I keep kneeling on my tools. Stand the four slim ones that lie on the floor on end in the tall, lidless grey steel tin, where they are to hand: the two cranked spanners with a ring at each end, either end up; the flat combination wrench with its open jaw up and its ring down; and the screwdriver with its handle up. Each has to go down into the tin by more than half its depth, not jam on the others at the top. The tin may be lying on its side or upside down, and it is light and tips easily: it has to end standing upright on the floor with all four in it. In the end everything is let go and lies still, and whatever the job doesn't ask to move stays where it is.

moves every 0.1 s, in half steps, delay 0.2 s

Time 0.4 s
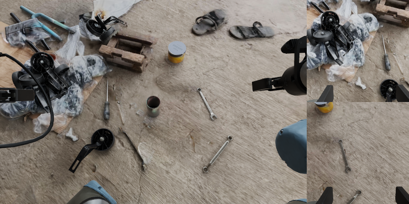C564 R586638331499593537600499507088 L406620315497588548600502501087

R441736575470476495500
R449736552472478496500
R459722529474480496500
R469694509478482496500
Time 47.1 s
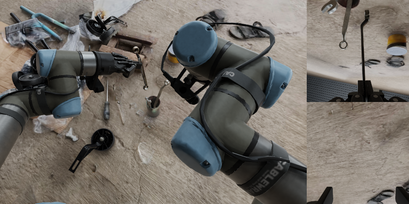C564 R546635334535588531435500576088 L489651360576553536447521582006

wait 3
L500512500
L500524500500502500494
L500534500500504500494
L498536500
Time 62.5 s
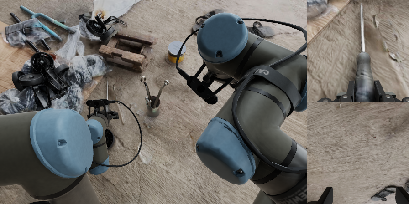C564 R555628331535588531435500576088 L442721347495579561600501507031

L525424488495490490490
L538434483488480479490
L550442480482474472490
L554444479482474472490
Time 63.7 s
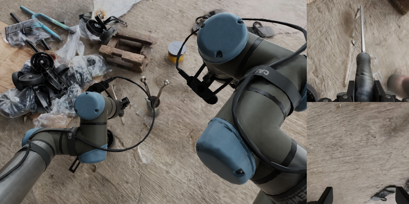C564 R555628331535588531435500576088 L464692336511591539584471546031

L556446477482474472490
L556444477482474472490
L556444477482474472490
L556444475482476472490
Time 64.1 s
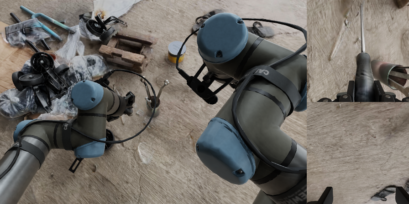C564 R555628331535588531435500576088 L474682332522593531569463562031

L556446475482476470490
L558446475482474472490
L556446477482474472490
L556444477482474472490
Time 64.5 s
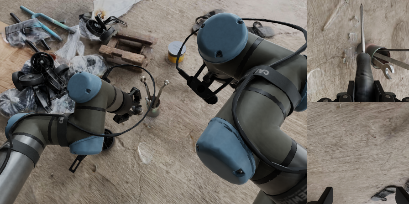C564 R555628331535588531435500576088 L485673327534591525551460576031

L556444477482474470490
L556444477482474472490
L556444477482476472490
L556444477482476472490
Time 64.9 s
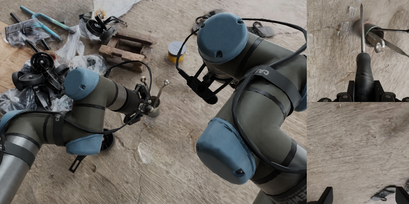C564 R555628331535588531435500576088 L495663323546586521530463588031

L556444475480474470490
L556444475480474472490
L535462485489484483490
L517482493497494494490
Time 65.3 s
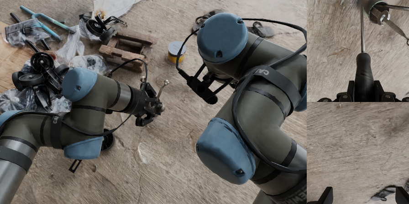C564 R555628331535588531435500576088 L505653319557580519510470595031

hold
hold
hold
hold
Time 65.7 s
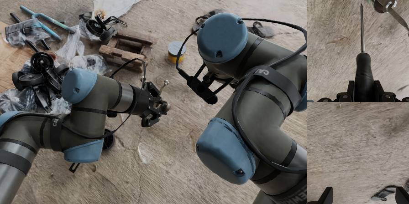C564 R555628331535588531435500576088 L508650318560577520503473596031

L502492548491488487490
L496480636477468464490
L487478676470460455490
L488488615480474470490
L495496536495492492490
hold
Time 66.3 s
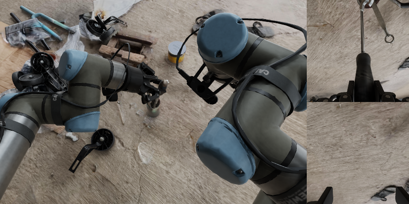C564 R555628331535588531435500576088 L507647338571567521483487598031

hold
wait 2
L500512498
L498524498498502500490
L498534498
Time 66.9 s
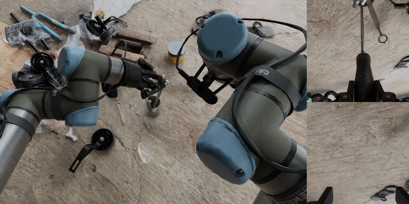C564 R555628331535588531435500576088 L507647341572566522481488597031

L498526500
L498528500
L498528502
L498536502
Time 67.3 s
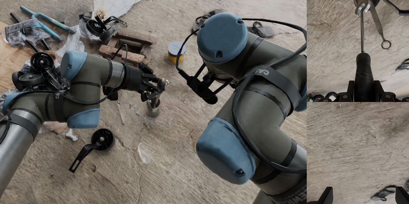C564 R555628331535588531435500576088 L507652340572566521482488598031

L500534502
L500534502
L500526502
L498528500
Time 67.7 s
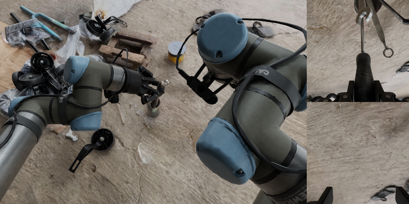C564 R555628331535588531435500576088 L506657341572566521482488598031

L498530500
L498534500
L500530502
L498528502
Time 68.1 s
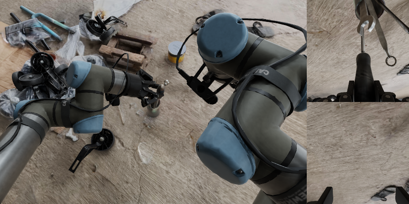C564 R555628331535588531435500576088 L506663341572566521482488598031

L498524502
L498520502
L500518502
L500518502
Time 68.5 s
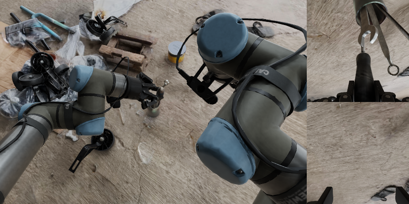C564 R555628331535588531435500576088 L506667341572566521482488598031

L500518500
L498516500
L498514500
L500512500
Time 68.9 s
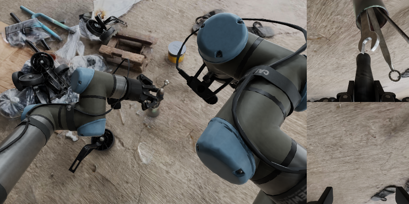C564 R555628331535588531435500576088 L506670341572566521482488598031

L500510500
L500510500
L500510500
L500510502
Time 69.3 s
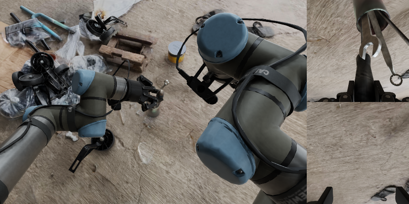C564 R555628331535588531435500576088 L506672341572566521482488598031

L500510502
L500508500
L498508500
L498508500
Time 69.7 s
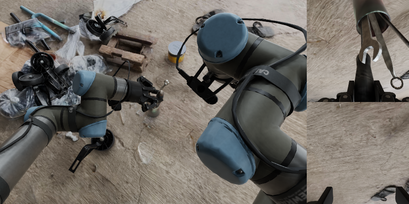C564 R555628331535588531435500576088 L506673341572566521482488598031

L500508500
L500506500
L500506500
L500506500
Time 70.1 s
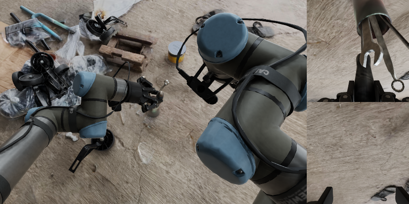C564 R555628331535588531435500576088 L506674341572566521482488598031

L500508500
L500508500
L500508500
L500506500
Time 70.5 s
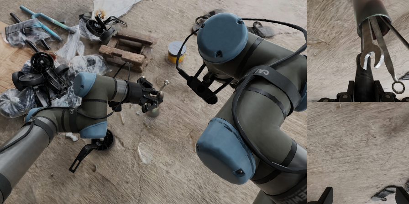C564 R555628331535588531435500576088 L506675341572566521482488598031

L500504500
hold
hold
hold
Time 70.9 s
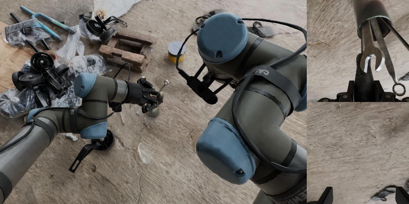C564 R555628331535588531435500576088 L506676341572566521482488598031

L500502500500500502514
L500500500500500502512
L490492497500500500512
L482482496500500500508
L453456488
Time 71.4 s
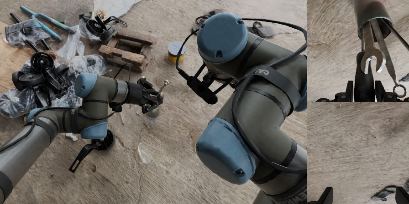C564 R555628331535588531435500576088 L506677341571567521482489598039

L433436480
L416418477502500500540
L416420477502500500540
L416420477502500500540
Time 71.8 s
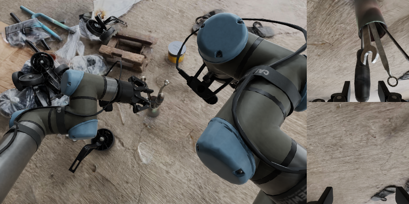C564 R555628331535588531435500576088 L497668338571567521482489598043

L416420477500500500532
L447448485500500500520
L476476494502500500508
hold
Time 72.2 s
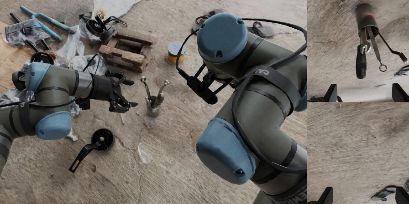C564 R555628331535588531435500576088 L482654334572567521482489598083

hold
hold
hold
hold
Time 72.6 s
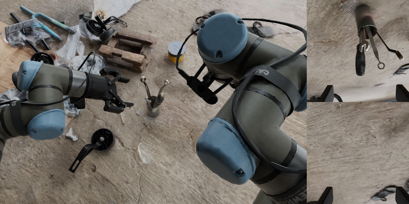C564 R555628331535588531435500576088 L481653334572567521482488598087

hold
hold
hold
hold
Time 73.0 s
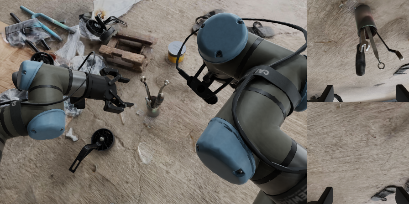C564 R555628331535588531435500576088 L481653334572567521482488598087

hold
hold
hold
hold
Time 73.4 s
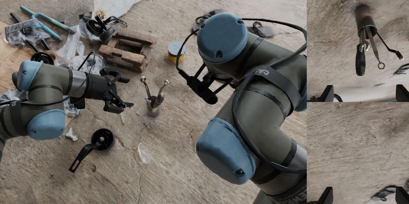C564 R555628331535588531435500576088 L481653334571567521482488598087

hold
hold
hold
hold
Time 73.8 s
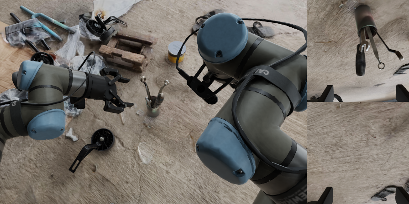C564 R555628331535588531435500576088 L481653334571567521482488598087

done
